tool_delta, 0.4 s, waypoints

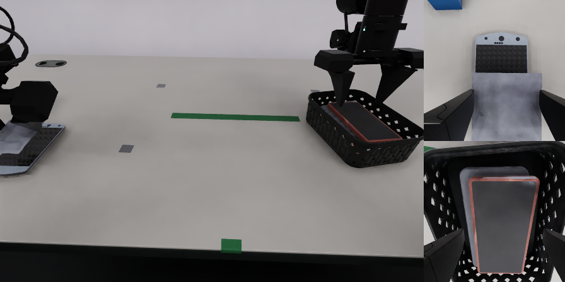R 287 225 447, 1 99 -15, 99 1 13, 79. L -331 243 373, 0 90 43, 100 1 -1, 63. Camera 302, 0 59 81, 100 -1 0

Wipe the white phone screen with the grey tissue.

R500500500500500500501 L542511520501500500496
